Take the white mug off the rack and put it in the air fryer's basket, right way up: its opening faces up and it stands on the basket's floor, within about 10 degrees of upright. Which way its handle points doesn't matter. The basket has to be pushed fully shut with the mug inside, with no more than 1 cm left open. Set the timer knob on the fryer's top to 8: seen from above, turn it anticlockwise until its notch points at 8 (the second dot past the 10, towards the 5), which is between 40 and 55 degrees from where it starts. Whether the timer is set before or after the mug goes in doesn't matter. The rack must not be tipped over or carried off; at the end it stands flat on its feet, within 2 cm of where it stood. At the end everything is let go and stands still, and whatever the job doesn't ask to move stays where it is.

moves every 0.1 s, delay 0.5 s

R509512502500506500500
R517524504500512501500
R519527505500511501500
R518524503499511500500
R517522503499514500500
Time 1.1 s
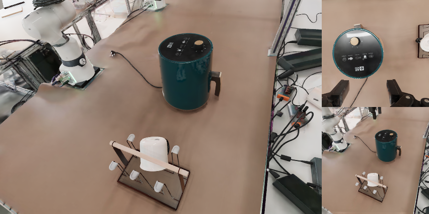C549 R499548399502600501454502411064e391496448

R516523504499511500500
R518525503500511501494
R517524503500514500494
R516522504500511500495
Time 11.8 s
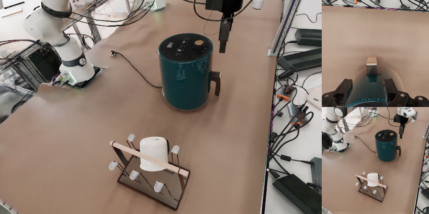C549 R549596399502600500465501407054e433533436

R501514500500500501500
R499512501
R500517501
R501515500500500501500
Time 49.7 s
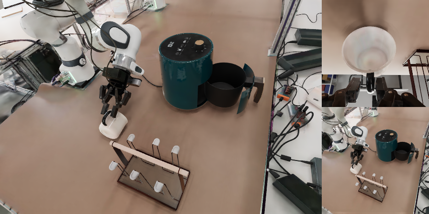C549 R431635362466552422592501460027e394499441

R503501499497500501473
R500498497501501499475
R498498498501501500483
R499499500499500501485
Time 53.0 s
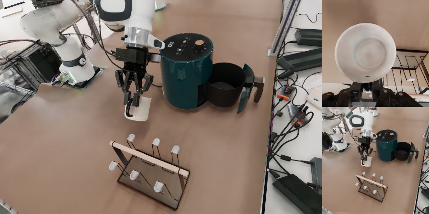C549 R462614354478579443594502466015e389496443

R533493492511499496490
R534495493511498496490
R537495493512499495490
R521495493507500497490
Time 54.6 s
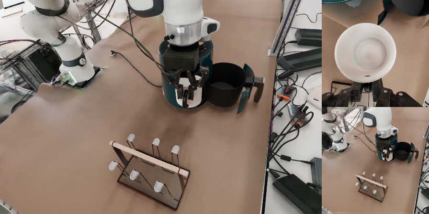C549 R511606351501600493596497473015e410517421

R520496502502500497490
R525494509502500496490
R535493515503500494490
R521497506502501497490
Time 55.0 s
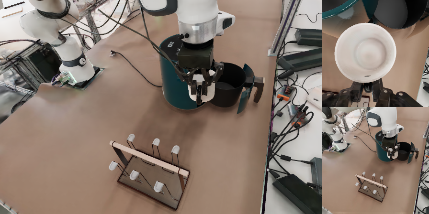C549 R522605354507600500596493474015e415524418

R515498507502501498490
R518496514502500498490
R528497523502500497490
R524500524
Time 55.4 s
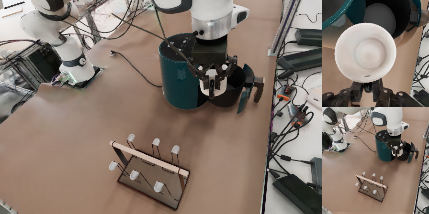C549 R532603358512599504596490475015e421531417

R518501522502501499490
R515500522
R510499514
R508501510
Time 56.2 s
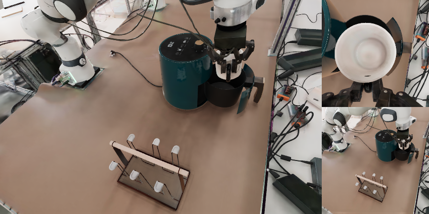C549 R548604376515598510596488476015e430541421

R503500501e502506500
R504500502
R505499503
R504499502
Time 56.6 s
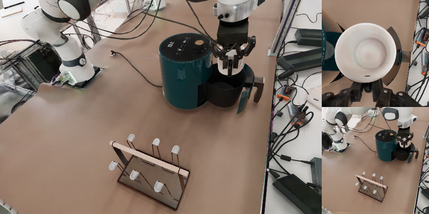C549 R551604383514598510596489475015e432542424

R504499501
R503500499
R502499497
R501499495
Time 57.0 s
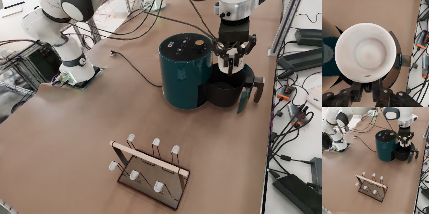C549 R553605386514598511596489475015e433543425

R501499495
R501499495
R501499495
R500499497
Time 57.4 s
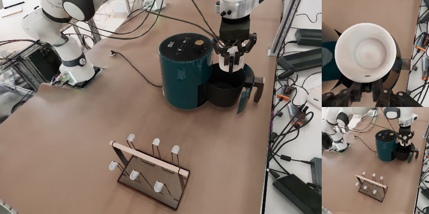C549 R553605388514598511596489475015e433543425

hold
hold
hold
hold
hold
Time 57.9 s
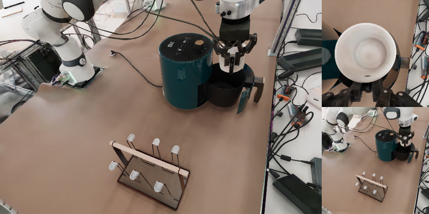C549 R554605387514598510596489474015e433543425

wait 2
R499515501501500502490e503509499
R498530501502500503490e506516498
R500526500
R501522499501500501490
R498522501501500503490
R498522501
R501524500
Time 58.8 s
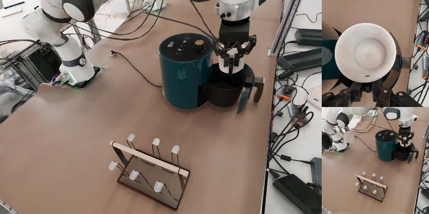C549 R553606387514598511596489474015e433543425

R499519501500499501490
R497517501e502508500
R500517499
R501514499500500501490
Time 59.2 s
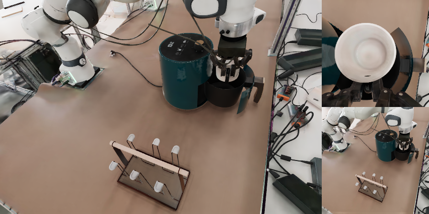C549 R552619387509599513596495474015e435549424

R499516501e503511501
R500511499
R500507499
R499506500
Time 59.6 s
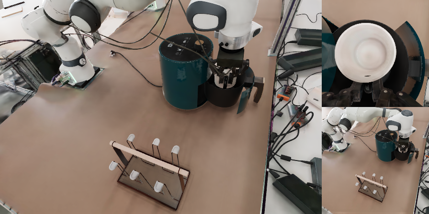C549 R552628387508599514597496474015e436553424

R499509500
R500506500
R500505500
R500507500
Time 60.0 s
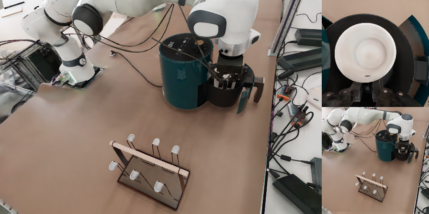C549 R552633387507599514597497474015e437555424

R500509499
R500506499
R500503499
R500503499e502506501
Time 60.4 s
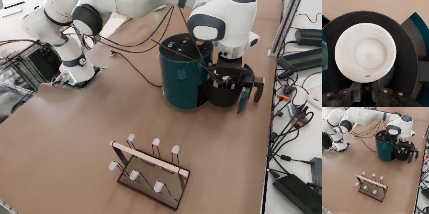C549 R552635388507599514597497474015e436555423

R500503499
R500503500
R500503500
R500503500e502506502
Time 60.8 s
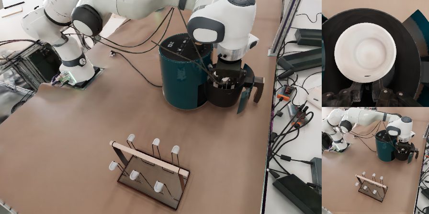C549 R551637388507599514596497474015e436555423

R500503500e502506502
Re502505502
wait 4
R500499500500500500514
R500499500500500500512
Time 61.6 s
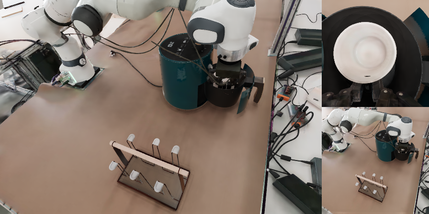C549 R551638387507599514597497474015e436556423

R500499500500500500512e501504501
R500499499500500500506e501504501
hold
hold
hold
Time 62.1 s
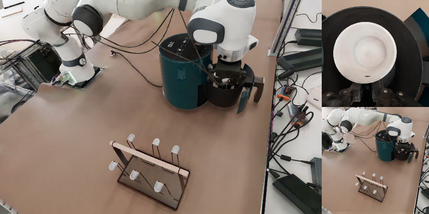C549 R552638388507599514597497474018e436556423

hold
hold
hold
hold
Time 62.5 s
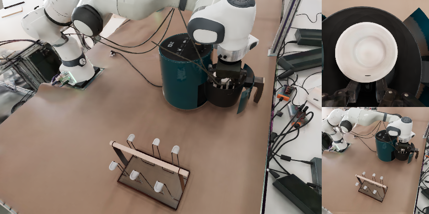C549 R552638387507599514597497474027e437556423

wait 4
R500483499
R501466498
R502463499500504499500
R504473501501508498500e494481499
R506487501502512497500
R507489501502514496500
R508491502502516496500
R507493504502517496500
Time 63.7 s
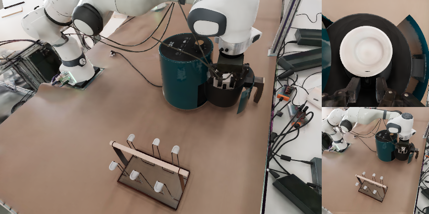C549 R552629387507599514596496473027e436555424

R507494503503517497505
R508494501503517497505
R509493501502517496506
R509494502502517496500
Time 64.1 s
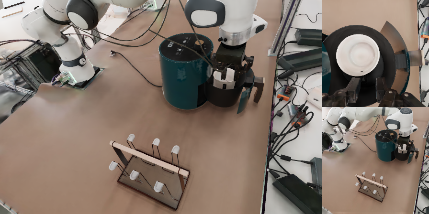C549 R555622387515598514589493455027e434549423

R508495503502517497500
R508496502502517497500
R510497501502518497500
R510498502502518497500
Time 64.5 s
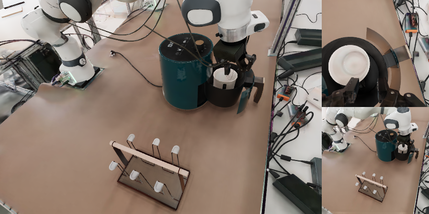C549 R559619387523596513574491434032e432543423

R511499500502517497507
R512500500502517496507
R512501499502517497508
R512502500502518497500
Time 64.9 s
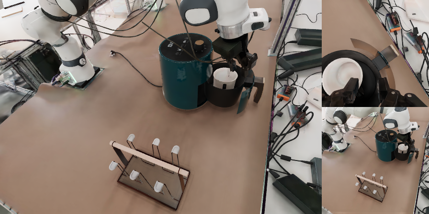C549 R564617388531595509554491416034e431539425

R514504500502518497500
R516506498501517497500
R516508497501517498505
R518507497502518498505
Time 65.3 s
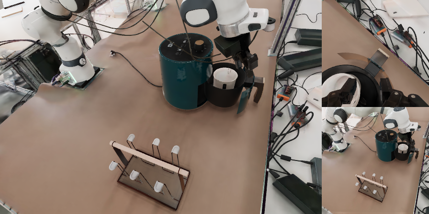C549 R569616388537593504530492405041e432538427

R518507496502518498507
R517507495501518497500
R515508495501516498500
R515509497501514498500
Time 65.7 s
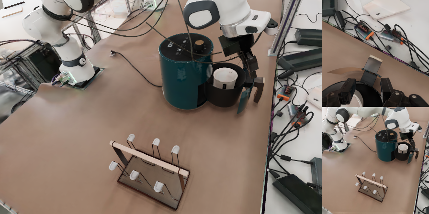C549 R574618387541591498507494400043e434540430

R512512496500510497500
R509513495499505497500
R505511497499503498500
R503508497
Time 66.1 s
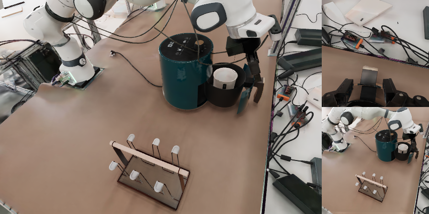C549 R582621386543590489477499403051e440550434

R503506498499501499500
R503506498
R502507497499500498500
R502507498e500503499
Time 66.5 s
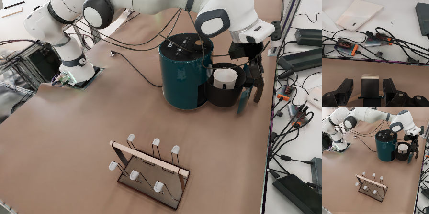C549 R586626386544588484466500406051e442559435

R502507498
R501503499
R500501498500501499460e500501500
R499500498500501499460e499494500
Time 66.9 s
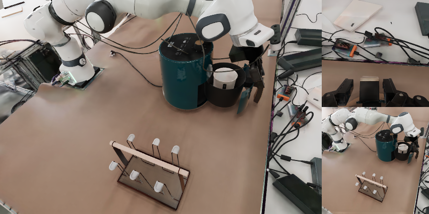C549 R588629385545588483465500406051e443564435

R499500499500500500460
R499500500500500501460
R500500501500500500463
R500500501500500500463
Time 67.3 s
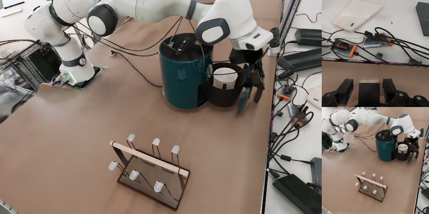C549 R589632385546587482465500406050e443567435

R500500501500500500463
hold
hold
hold
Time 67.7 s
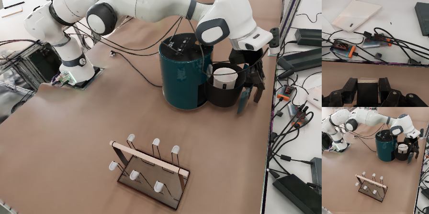C549 R588631384546587482464500407037e443566435

hold
hold
hold
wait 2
R493500503502500503490
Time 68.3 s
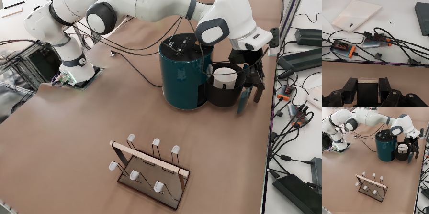C549 R588631384546587482464500407037e443565435

R486501506503500507490
R474501510505500513490
R468500512506500515490
R466500513506500515490
R467500513506500514490
R467500514506500514490
R466499514506500514490
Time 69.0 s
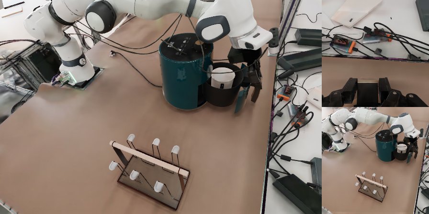C549 R584632386540590484464500407037e443563435

R467499514506499513490e498490500
R470499514506499511490
R481499510504500507490e498490500
R485499509503500505490
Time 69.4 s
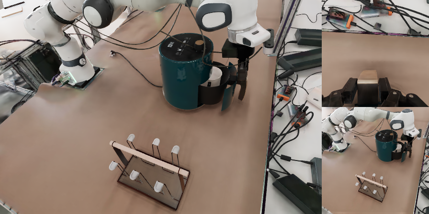C549 R570632391520598492464499407037e442559435

R485499509503500505490
R483499510503500506490
R487498508503500505490
R492498507502500503490
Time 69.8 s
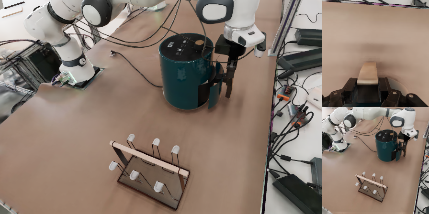C549 R558632395502600498465499406037e442557435

R494498506502500502490
R494499506502500502490
R492499507502500502490
R493498507502500502490
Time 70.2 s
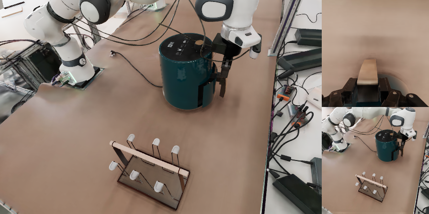C549 R551632397494600501465499406037e441555435

R493499507502500502490e499495501
R496499506
R498499505
R498499505
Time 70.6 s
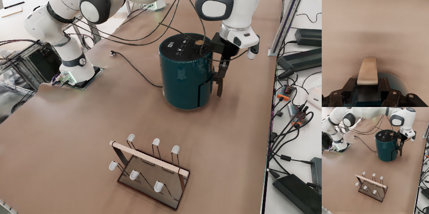C549 R548632398491600502465499406037e441555435

R498499505
R498499505
R498499505
R498499505
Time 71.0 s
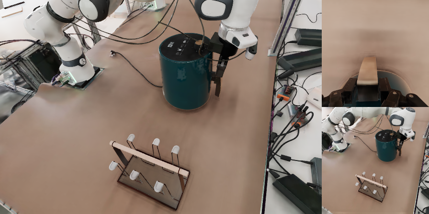C549 R547632399489599503465499406037e441553435

R498499505
R498499505
R498499505
R498499505
R498499505
R498499505
R498499505
R498499505502500501517
R498499505502500501517
R498498505502500501517
R499499501501501500512
R500499497500501500505
R499501496
Re499498500
Re499496501
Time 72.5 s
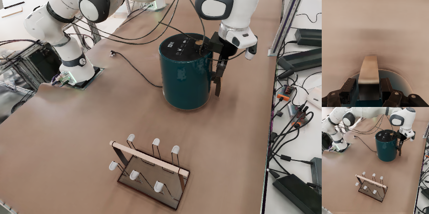C549 R547632400488599504465500406042e441554435

Re499496501
Re499496501
Re499496500
Re499496500
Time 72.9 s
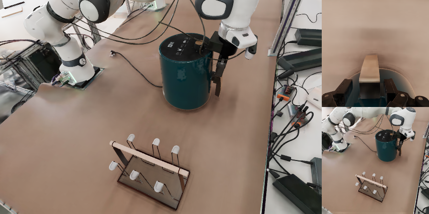C549 R546632400488599505464500407054e441554435

R505483498499500497500e497489501
R511466496498500494500e496484501
R508451497498500494500
R503452499498500496500
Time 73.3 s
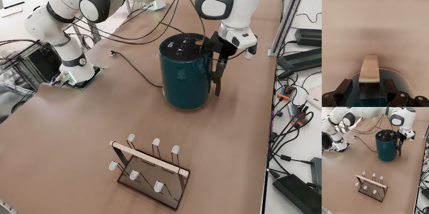C549 R546632400488599505464500407054e441553436

R499455500498500497500
R497454501498500497500
R489454504
R483456506
R477458509
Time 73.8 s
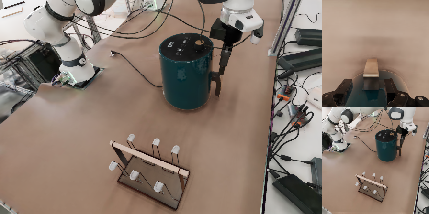C549 R550617399496600502464501407054e439547436

R474458510e474458509
R482477506
R493495502
R502508499
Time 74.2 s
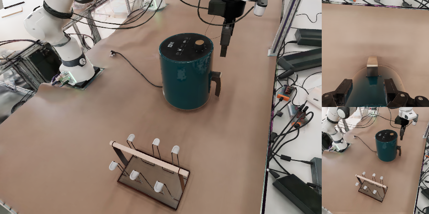C549 R548597400500600500464500407054e435536438

R502503499
R499497501
R498499501
hold
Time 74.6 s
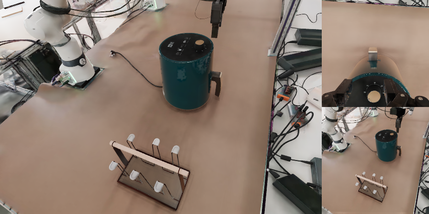C549 R541583403500600500464500407054e428523440

hold
hold
hold
hold
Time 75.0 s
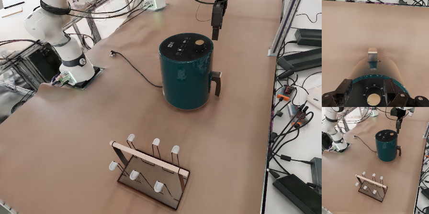C549 R541584402499600500464500407054e428524440

hold
hold
hold
hold
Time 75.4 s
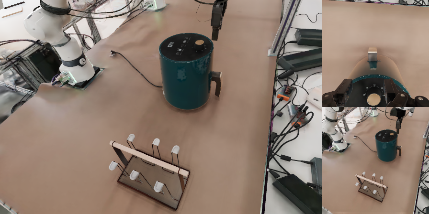C549 R541584402499600500464500407054e428524440

hold
hold
hold
hold
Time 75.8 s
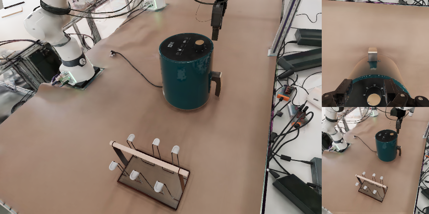C549 R541584402499600500464500407054e428524440

hold
hold
